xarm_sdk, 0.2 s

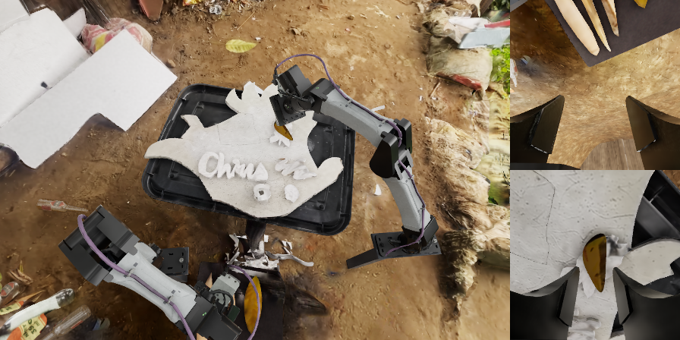R 446 -43 94, 48 23 -85, 39 -92 -3, 46. L -175 247 10, -2 -6 -100, -60 -80 6, 86. Camera -137 146 910, 43 -8 -90, -8 -100 5
right.set_servo_cartesian([445.6, -43.5, 93.8, -178.2, -31.8, 22.1])
right.set_gripper_position(451)
left.set_servo_cartesian([-174.7, 246.8, 10.5, 176.7, -1.4, -37.0])
left.set_gripper_position(843)

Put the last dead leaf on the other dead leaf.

right.set_servo_cartesian([449.2, -42.8, 79.0, -179.8, -31.0, 22.0])
right.set_gripper_position(445)
left.set_servo_cartesian([-151.8, 265.1, 16.8, 180.2, -5.0, -37.8])
left.set_gripper_position(847)
